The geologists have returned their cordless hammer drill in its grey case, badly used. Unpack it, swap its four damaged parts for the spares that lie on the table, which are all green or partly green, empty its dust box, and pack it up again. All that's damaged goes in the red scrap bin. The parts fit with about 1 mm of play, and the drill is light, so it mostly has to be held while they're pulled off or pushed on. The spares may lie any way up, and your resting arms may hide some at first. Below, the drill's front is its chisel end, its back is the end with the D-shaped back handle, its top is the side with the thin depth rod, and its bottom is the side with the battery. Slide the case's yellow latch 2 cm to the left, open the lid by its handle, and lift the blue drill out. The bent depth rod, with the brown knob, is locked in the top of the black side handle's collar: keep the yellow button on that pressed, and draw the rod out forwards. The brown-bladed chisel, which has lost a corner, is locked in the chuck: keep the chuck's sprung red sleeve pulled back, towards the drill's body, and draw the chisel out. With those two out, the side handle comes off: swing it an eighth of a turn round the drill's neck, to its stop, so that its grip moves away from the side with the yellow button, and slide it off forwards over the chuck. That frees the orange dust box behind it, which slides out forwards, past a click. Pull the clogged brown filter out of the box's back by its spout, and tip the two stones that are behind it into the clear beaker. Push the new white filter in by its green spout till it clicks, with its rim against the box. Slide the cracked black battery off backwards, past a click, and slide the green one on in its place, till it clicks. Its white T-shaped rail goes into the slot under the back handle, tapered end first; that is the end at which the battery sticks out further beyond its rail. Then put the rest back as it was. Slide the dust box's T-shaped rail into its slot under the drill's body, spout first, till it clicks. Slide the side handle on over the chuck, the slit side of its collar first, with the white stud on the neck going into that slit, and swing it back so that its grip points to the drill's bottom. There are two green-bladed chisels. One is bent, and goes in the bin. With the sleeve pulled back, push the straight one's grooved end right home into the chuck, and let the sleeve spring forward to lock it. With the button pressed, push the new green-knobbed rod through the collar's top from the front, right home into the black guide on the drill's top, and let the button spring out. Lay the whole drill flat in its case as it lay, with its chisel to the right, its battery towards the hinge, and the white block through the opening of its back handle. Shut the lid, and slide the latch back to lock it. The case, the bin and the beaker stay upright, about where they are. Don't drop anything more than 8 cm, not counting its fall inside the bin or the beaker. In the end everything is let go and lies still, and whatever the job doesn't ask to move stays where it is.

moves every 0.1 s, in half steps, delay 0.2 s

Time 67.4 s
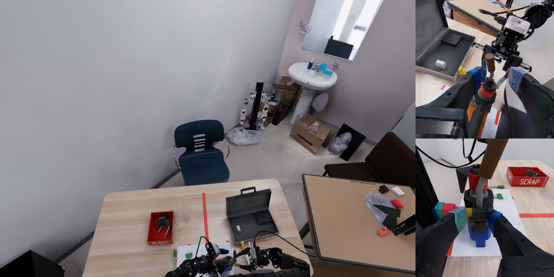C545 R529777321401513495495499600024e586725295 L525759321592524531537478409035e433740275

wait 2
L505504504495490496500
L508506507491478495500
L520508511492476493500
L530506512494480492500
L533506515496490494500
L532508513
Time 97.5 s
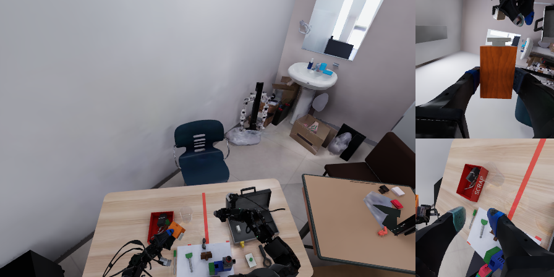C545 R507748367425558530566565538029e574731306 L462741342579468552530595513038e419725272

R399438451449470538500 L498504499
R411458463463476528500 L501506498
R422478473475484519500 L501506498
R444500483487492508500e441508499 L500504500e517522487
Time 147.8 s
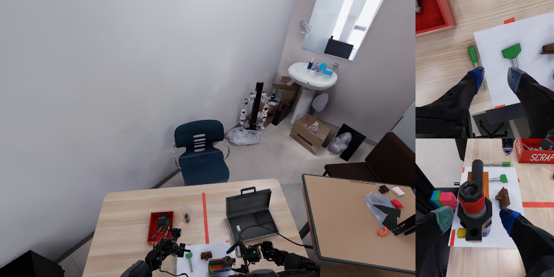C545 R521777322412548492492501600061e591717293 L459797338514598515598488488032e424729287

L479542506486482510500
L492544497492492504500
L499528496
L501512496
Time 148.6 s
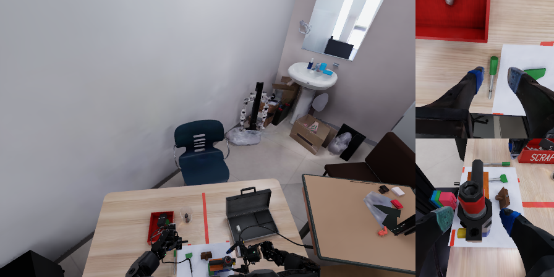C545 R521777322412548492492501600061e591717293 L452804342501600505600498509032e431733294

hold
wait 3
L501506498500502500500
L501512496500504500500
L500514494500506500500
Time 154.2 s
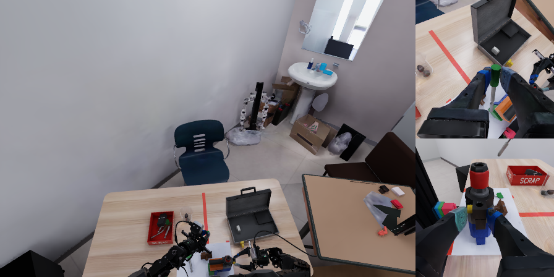C545 R529777322401514495495500600024e586725295 L504744341567542561572483433012e426733280

R500500500501500498489 L601482416541532472490
L589502414536528474490
L561526432523520482490
L544534452513514487490
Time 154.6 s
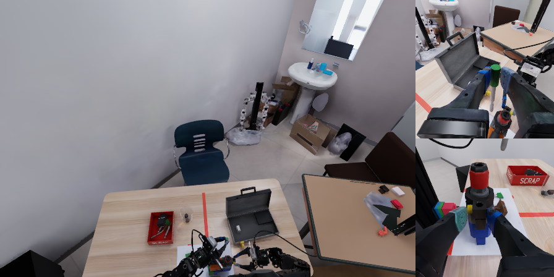C545 R528777322401514495495500600024e586725295 L522737329583510555556496417012e432739276

L520538477506506496490
L510540491
L503524499
L503508499
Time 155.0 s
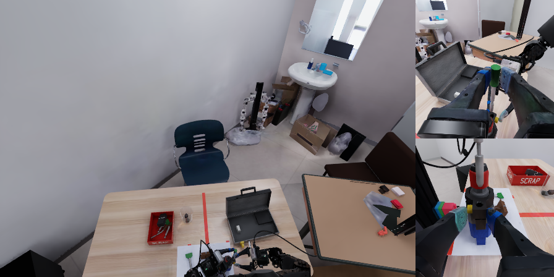C545 R528777321401515495495500600024e586725294 L529744321587499549549501413012e435741273

L503496497
L503496497
L503496497
L503496497
L503498499
L501498498
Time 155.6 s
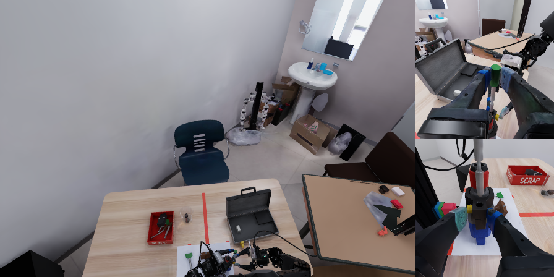C545 R528777322401515495495500600024e586725294 L529745321587499548548500413012e435742273

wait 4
L499506502
L499512502
L499516502
L500514500
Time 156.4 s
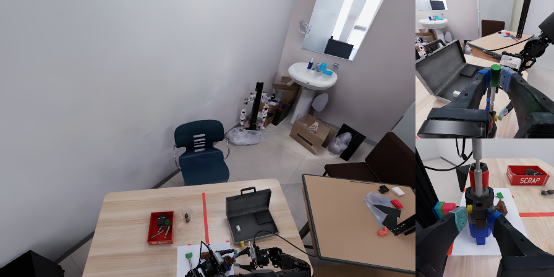C545 R528777322401515495495500600024e586725294 L529746321588499548548500412012e436742273

L502514501
L502514501
L500514500
L500516500
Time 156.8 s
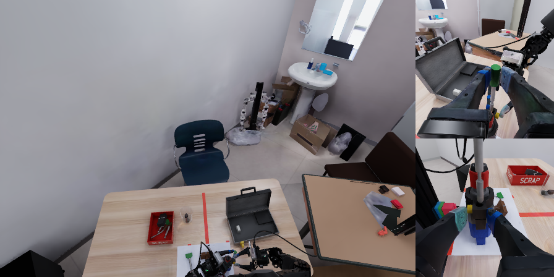C545 R528777322401515495495500600024e586725294 L529748321588499548548500412012e436742273

L500518500
L499518502
L499518502
L499516502
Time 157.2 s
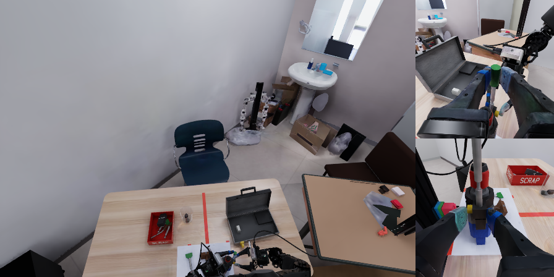C545 R528777322401515495495500600024e586725294 L529750321588498548548500412012e436742273

L499516502
L499518502
L499516502
L499516502
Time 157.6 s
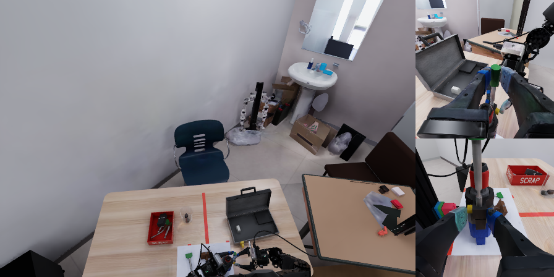C545 R528777322401515495495500600024e586725294 L529753321588498548548500412012e437743273

L499518502
L499518502
L499518502
L499518502
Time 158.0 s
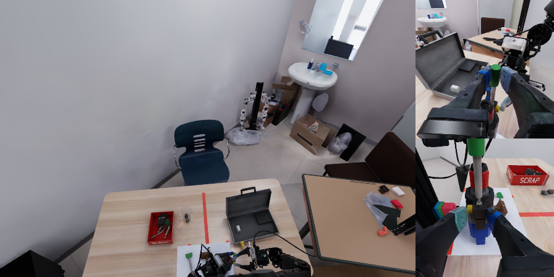C545 R528777322401515495495500600024e586725294 L529756321588498548548500412012e437743272

L499516502
L499516502
L499516502
L499512502
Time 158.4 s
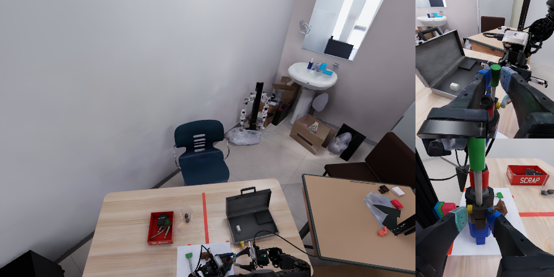C545 R528777322401515495495500600024e586725294 L529758321588498548548500412012e438743272

L499514502
L499520502
L499518502
L500500500500500500490
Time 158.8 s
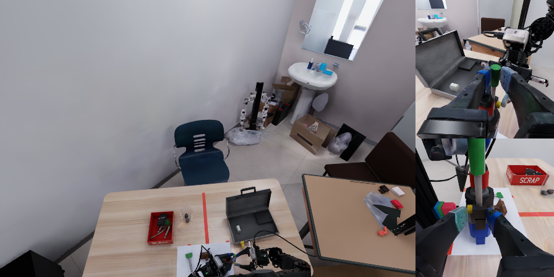C545 R528777322401515495495499600024e586725294 L529759321588496548548500412012e438744273

hold
hold
hold
R502500501499500502527 L500504500
R502500501499500502527
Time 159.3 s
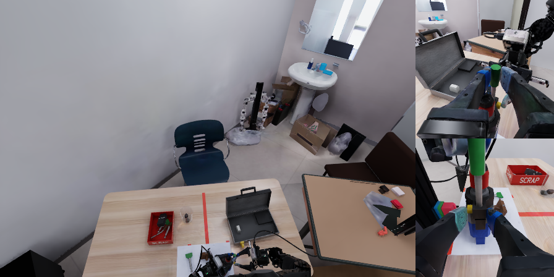C545 R529777322401515495495499600024e586725294 L530759321588495548548500412012e439744273

R501498503499500502519
R501496503
L500496500
L500490500
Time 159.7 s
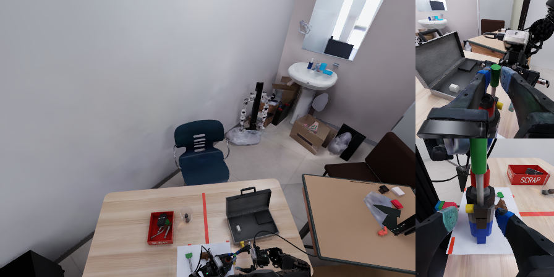C545 R529777321401515495495500600049e586725294 L530759321588496548548500412012e439744273

L499488502
L499484502
L497486501
L497488501
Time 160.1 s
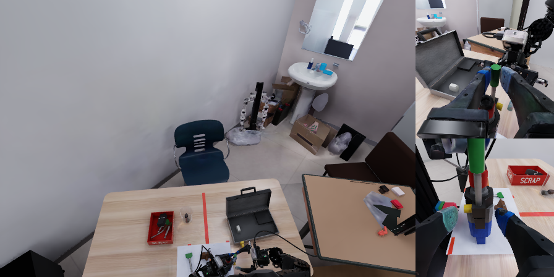C545 R529777321401514495495500600049e586725295 L530758321588498547547500412012e438744273

L499492502
L499492502
L499492502
L499492502
L499494502
L500494500
L500494500
L500494500
L500496500
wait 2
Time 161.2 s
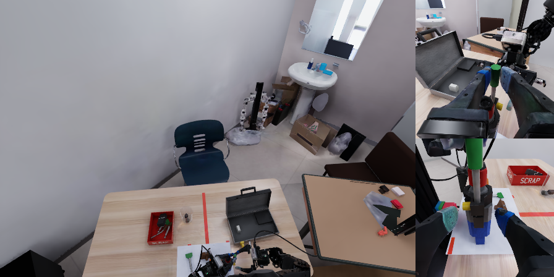C545 R529777321401514495494500600049e586725295 L530757321588497547547500412012e438743272

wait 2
L500506500
L502514501
L500514500500500500518
L500512500499500502518
